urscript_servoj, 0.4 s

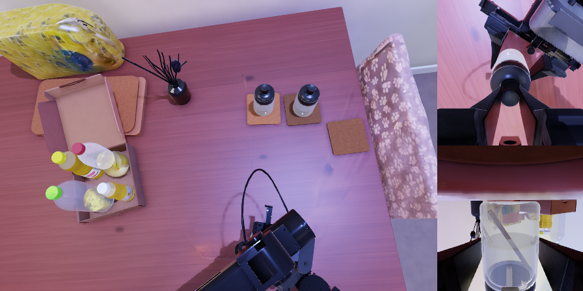R joints 49 104 14 76 0 1, 245 -22 51, 63 73 -24, -76 66 1, 62. L joints -55 121 117 -84 2 46, 241 -27 138, 0 -2 -100, -99 16 -1, 22. Camera 298 -5 851, 25 12 -96, 1 -99 -12
servoj([0.8487, 1.8107, 0.2398, 1.3206, -0.0024, 0.0135]) # right
rq_move(75) # right
servoj([-0.9534, 2.1188, 2.0341, -1.4662, 0.0275, 0.8045]) # left
rq_move(192) # left

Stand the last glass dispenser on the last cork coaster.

servoj([0.8509, 1.8169, 0.2384, 1.3252, 0.0026, 0.0114]) # right
rq_move(195) # right
servoj([-0.9530, 2.1199, 2.0314, -1.4562, 0.0272, 0.8634]) # left
rq_move(255) # left
